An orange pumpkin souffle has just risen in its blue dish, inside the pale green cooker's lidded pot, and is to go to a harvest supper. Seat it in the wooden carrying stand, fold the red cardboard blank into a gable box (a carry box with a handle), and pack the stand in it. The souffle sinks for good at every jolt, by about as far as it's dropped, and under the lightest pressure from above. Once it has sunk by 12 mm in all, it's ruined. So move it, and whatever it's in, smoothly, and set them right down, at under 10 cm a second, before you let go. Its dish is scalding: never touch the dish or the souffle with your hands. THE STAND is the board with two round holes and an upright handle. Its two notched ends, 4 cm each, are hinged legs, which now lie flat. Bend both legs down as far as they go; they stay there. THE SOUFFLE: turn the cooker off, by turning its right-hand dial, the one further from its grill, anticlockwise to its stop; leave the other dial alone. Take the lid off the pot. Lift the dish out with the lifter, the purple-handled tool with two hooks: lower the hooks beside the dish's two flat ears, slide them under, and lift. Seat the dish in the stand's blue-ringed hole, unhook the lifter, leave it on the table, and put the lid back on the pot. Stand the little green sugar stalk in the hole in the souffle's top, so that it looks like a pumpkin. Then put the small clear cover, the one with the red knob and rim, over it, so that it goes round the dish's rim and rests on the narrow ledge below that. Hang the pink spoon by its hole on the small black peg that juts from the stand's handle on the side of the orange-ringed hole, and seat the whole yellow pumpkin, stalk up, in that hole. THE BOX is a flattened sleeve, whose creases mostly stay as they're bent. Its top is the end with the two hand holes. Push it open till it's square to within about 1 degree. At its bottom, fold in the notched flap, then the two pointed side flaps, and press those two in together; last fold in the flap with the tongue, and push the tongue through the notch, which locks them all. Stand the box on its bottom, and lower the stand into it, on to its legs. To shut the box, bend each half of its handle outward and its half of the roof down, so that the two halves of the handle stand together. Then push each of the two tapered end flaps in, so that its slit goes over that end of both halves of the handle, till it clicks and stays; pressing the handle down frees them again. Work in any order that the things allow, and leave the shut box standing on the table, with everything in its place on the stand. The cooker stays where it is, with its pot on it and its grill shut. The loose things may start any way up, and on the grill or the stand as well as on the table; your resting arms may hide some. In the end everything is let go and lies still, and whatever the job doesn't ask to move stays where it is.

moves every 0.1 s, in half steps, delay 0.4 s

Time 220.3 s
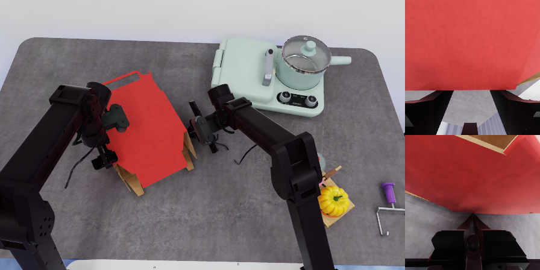C562 R490714366428569499455454577000 L436694339495600497550500413070

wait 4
R522492499500500502540 L492488496502502498500
R542486498500500502540 L484476491504500496500
R557472485500504504540 L486456491509500486500
R565468475498510502540 L488444493513498483500
R555472479500512502540 L492450496511500483500
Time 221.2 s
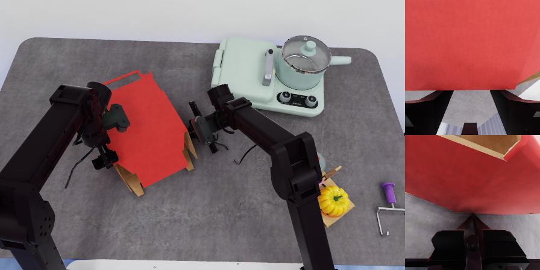C562 R490714365428569498455455577006 L436693339496600497550500413070

R540472470498516504525 L507464512507500488500
R532470458496520506509 L521476527504500494500
R526464453496522508500 L526482531502498496500
R524462453495526510500 L532490536
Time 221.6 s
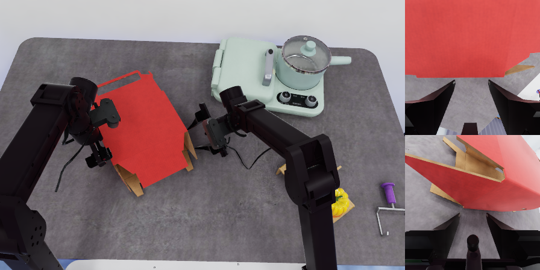C562 R498708360425567499458454578068 L436686338507600504550500413070

R525464451495528510500 L536498544
R522468459495526510500 L534504540
R518472465495532512500 L524504533498496504500
R514476465493538512500 L521504529498496504500
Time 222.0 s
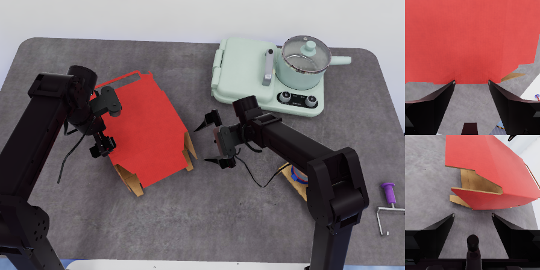C562 R503701350422563505469455584085 L442680345514599509549501413070

R506478470491542514500 L507512516498496504500
R501480478493544516500 L496522504496496506500
R503484482493544516500 L488520501498496506500
R501482484493546516500 L486516501500496506500
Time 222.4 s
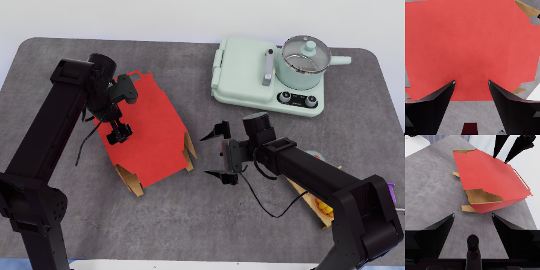C562 R506694338419556515486457589085 L450681353515598509549500413070

R501480486493546516500 L486514501502498506500
R503480484493546518500 L486514501
R505480484493548518500 L484516501500498506500
R505480484493548518500 L484520499498498506500
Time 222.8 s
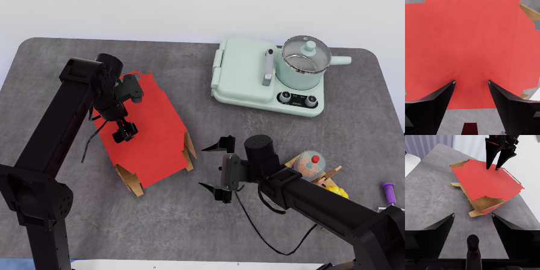C562 R504691329418550529510463592085 L452683355515599508549499413070

R505478486493548518500 L484522499498498506500
R507478486493550520500 L482526499498498506500
R503484488493550520500 L482524499496498506500
R500486492493550520500 L482524499496498508500
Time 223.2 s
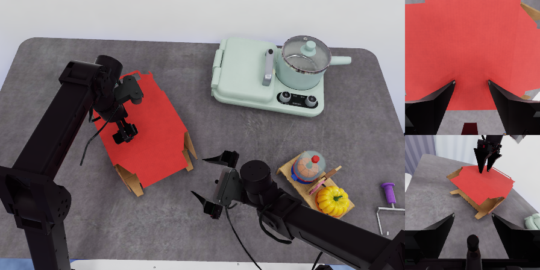C562 R502688322422544545535471589085 L452684355516598509549500413070

R488498503493550520500 L482524499493498510500
R475510511493550520500 L482524499493498510500
R471512519495544518500 L482524499493498510500
R477504523499536516500 L482524499495498510500
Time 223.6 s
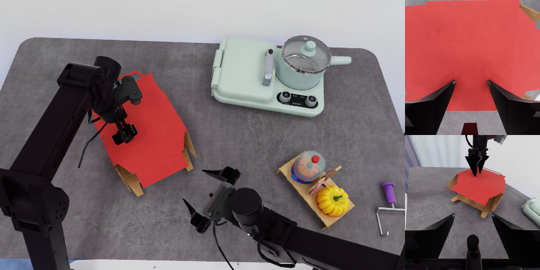C562 R499685314430539559557481580085 L452684355517598511549501413070

R483502523501530514500 L482524499495498510500
R489502521501526510500 L482524499495498510500
R497498520502522508500 L482524499493496510500
R499498518502520506500 L480524499493496510500
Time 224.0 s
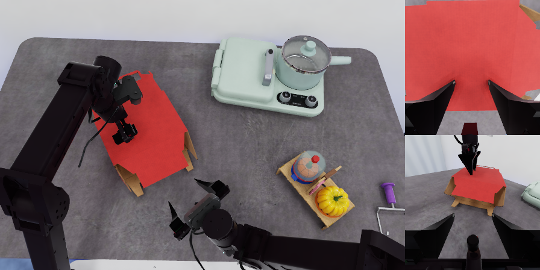C562 R491689312440538571574492567085 L452684355517598511549501413070

R501498520504518504500 L480524497493496510500
R501500518504518504500 L480524497495498510500
R501500518504518504500 L480524497495498510500
R501500518502516504500 L480524497493496510500
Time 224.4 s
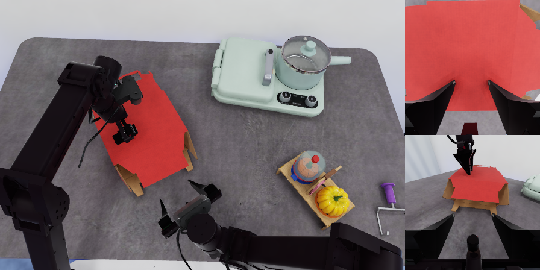C562 R487691313445536575580497560085 L453684355517598511549501413070

R503498518502516504500 L480524497493496510500
R507496518504514502500 L480524497493496510500
R513496517504512500500 L480524497493498510500
R515496517504510500500 L480524497493498510500
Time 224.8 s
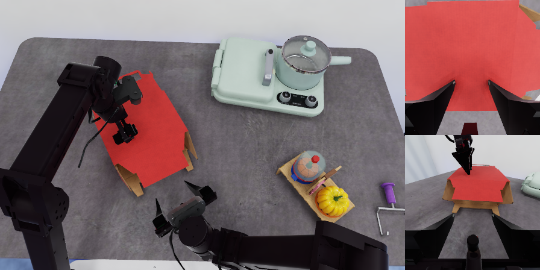C562 R485693313448536577583498556085 L453684355518598511549501413070

R515494517504510500500 L480524497493496510500
R515494517504510500500 L480524497493496510500
R513494515504510500500 L480524497493498510500
R513496515504510500500 L480524497493496510500
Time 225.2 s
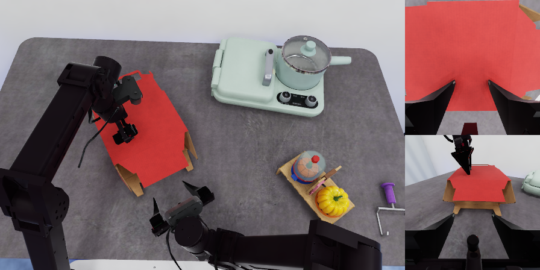C562 R483693314449536578584501554085 L453684355518598511549501413070

R515494517506510500500 L480524497493496510500
R515494517506510498500 L480524497493496510500
R515496517504510498500 L480524497493498510500
R515498517504510498500 L480524497493498510500
R515498517504510498500 L480524497493496510500
R515496515504510498500 L480524497493496510500
R515496515504510498500 L480524497493496510500
R515496517504510498500 L480524497493498510500
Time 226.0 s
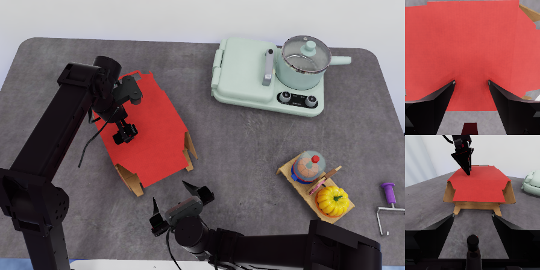C562 R483693314449535578584501554085 L453684355518598511549501413070

R515496517506510498500 L480524497493498510500
R515494517506510500500 L480524497493496510500
R515494517506510500500 L480524497493496510500
R515496517504510498500 L480524497493498510500
R517498517504510496500 L480524497493498510500
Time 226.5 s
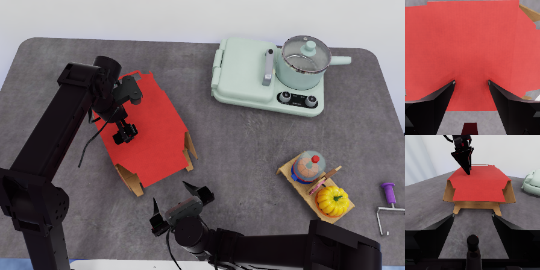C562 R483693314449536578584501554085 L453684355518598511549501413070

R517498515504510496500 L480524497493496510500
R515496515504510498500 L480524497493496510500
R515496517506510498500 L480524497493498510500
R515494517506510498500 L480524497493498510500
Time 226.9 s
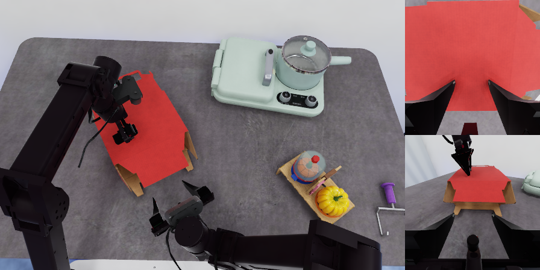C562 R483692314449535578584501554085 L453684355518598511549501413070

R515494517506510500500 L480524497493496510500
R515496517504510498500 L480524497493496510500
R515496517504510498500 L480524497493498510500
R517498515504510498500 L480524497493498510500
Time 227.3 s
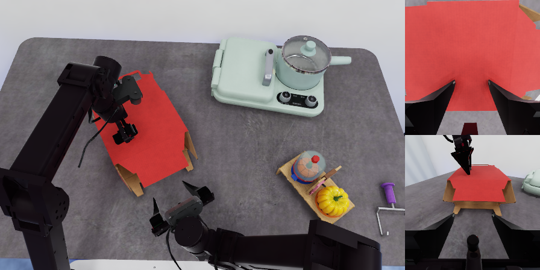C562 R483693314449536578584501554085 L453684355518598511549501413070

R515496515504510498500 L480524497493496510500
R515496517504510498500 L480524497493496510500
R506494530506510498500 L480524497493498510500
R498494544506512500500 L478524497493498510500
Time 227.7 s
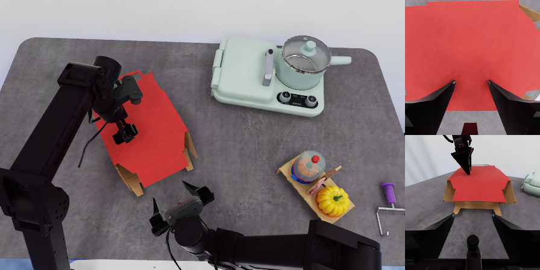C562 R483693314449536578584501554085 L453684355518598511549501413070

R491494552504510500500 L476524495493496510500
R491494554504508498500 L476524495493496510500
R493490550504508498500 L474524495493498510500
R496488544504508496500 L474524495493498512500
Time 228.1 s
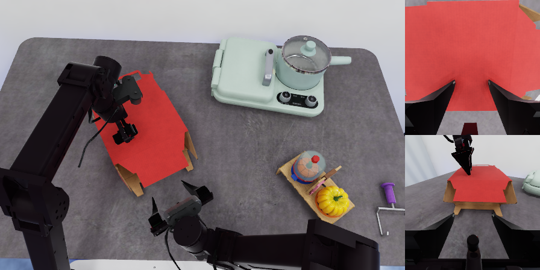C562 R482693315449535578584501554085 L453684355518598511549501413070

R504476530504508496500 L474524493493496512500
R511464519504508498500 L472524493493496512500
R513452515504508498500 L472524493493496512500
R513446517506508500500 L474524493491498512500
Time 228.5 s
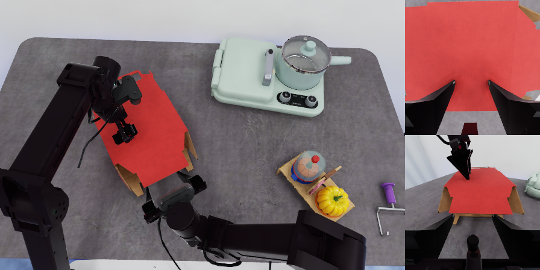C562 R478692322450535579585502553085 L453684355518598511549501413070

R511446521506508500500 L474524493491498514500
R509448524504508498500 L474524493491496514500
R507452528504508498500 L474524493493496514500
R506456532504508498500 L474524493493496512500
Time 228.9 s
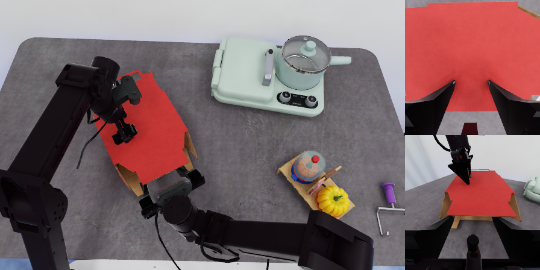C562 R477686323450536579584501554085 L453684355519597512549501413070

R506462532504508498500 L474524493493496512500
R506464534504508498500 L474524493491496514500
R504468534506508498500 L474524493491496514500
R504472534506510498500 L474524493491496514500
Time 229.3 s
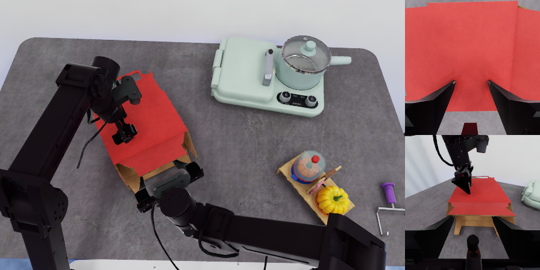C562 R476678325449535579584502554085 L453684355519597512549501413070

R504478534506510498500 L474524493493496514500
R506482534504508498500 L474524493493496514500
R508486530504508498500 L474524493491496514500
R509488526504508498500 L474526493491496514500
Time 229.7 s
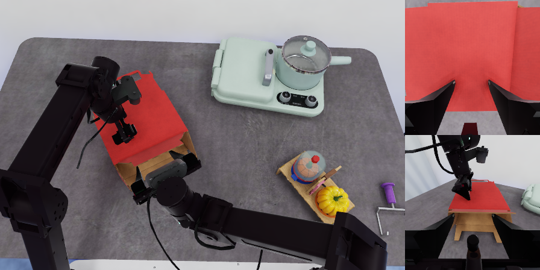C562 R474673328449536579584502554085 L453684355519597512549501413070

R515496517506508498500 L474524493491496514500
R522504507506508498500 L474524493493496512500
R532524494504508496500 L474524493493496512500
R543536484502510496500 L474524493491496514500
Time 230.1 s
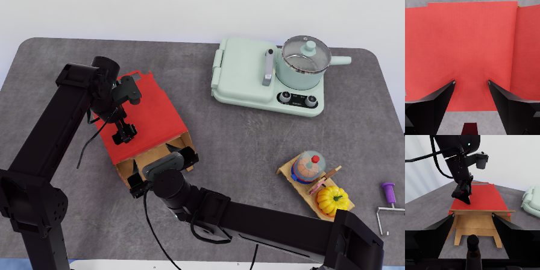C562 R473670330449536578584502554085 L453684355519597512549501413070

R547546482500510498500 L474524493491496514500
R547548484500510498500 L474524493491496514500
R542536492502512500500 L474524493491496512500
R540540500500512500500 L474524493493496512500
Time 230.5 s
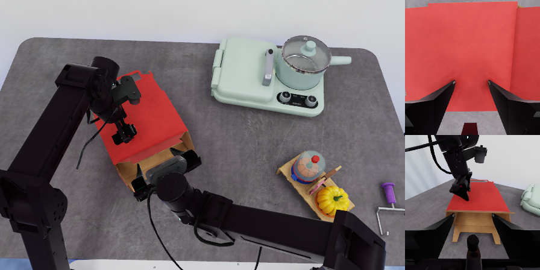C562 R475675328450537578584500554085 L453684355519597512549501413070

R542548506500512500500 L474524493493496512500
R540546508500510498500 L474524493491496514500
R536550508498508498500 L474524493491496514500
R534550510498508498500 L474524493491496514500
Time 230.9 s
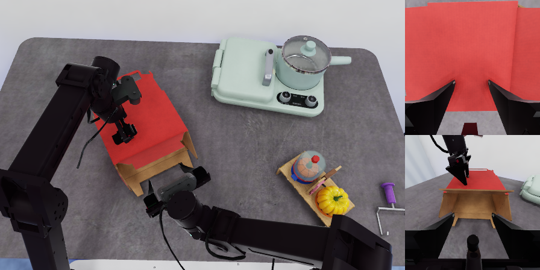C562 R481685322451541577584500554085 L453684355519597512549501413070

R533548512500508498500 L474524493493496512500
R525538515500508498500 L474524493493496512500
R519528519502508500500 L474524493491496514500
R517522519502508500500 L474524493491496514500
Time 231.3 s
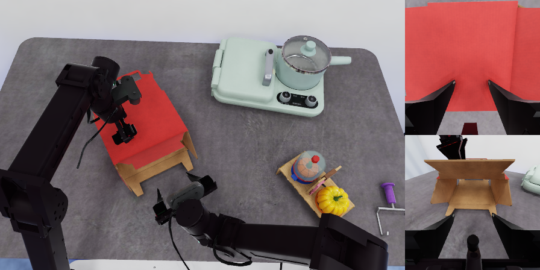C562 R486696320452544575584500554085 L452684355519597512549501413070

R519520517502510498500 L474524493491496514500
R517512515504510500500 L474524493493496512500
R517510517504508500500 L474524493493496512500
R515508519504508498500 L474526493491496514500
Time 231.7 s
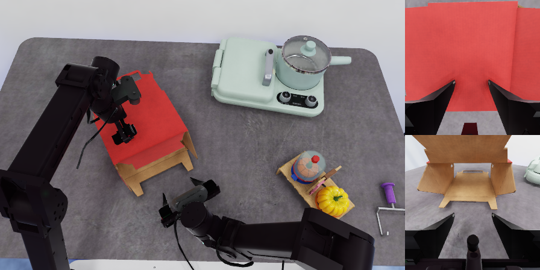C562 R488704320452547574584501554085 L452684355519597512549501413070

R515512519504508498500 L474526493491496514500
R513512519504508498500 L474524493491496514500
R513510519504508498500 L474524493491496514500
R515504517504508498500 L474524493491496514500
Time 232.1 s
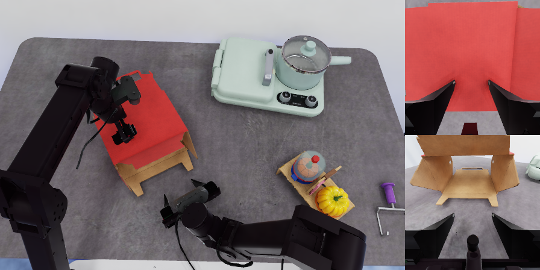C562 R489707320452548574584501554085 L452684355519597512549501413070

R515498517506508498500 L474524493493496512500
R513496515506508498500 L474524493493496512500
R515498515504508498500 L474524493491496514500
R515498515504508498500 L474524493491496514500
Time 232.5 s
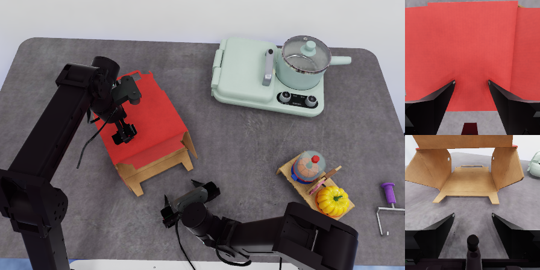C562 R489710321453548574584501554085 L452684355519597512549501413070

R515498515504508498500 L474524493491496514500
R515498515504508498500 L474524493493496512500
R515498515504508498500 L474524493493496512500
R515498515504508498500 L474524493491496514500
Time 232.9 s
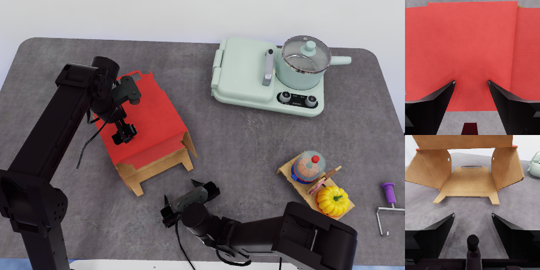C562 R489709321452548574584502554085 L452684355519597512549501413070

R515500515504508498500 L474524493491496514500
R513498513504508498500 L474524493491496514500
R510498509504504498500 L474524493493496512500
R508500506 L474524493493496512500
